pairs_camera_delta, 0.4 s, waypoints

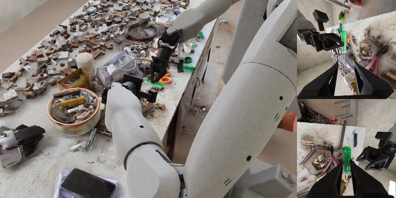R 22 -74 1063, -35 93 -14, -20 -22 -95, 20. L -39 -57 1007, 34 -23 91, -20 93 31, 42. Camera 904, 0 -67 -74

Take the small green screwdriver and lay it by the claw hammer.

R: position x=-4 y=+4 z=-4 rotation rx=-1.2 ry=+0.2 rz=+0.0 grip=-20 | L: position x=+7 y=-3 z=+0 rotation rx=+0.9 ry=+0.5 rz=+0.6 grip=+1
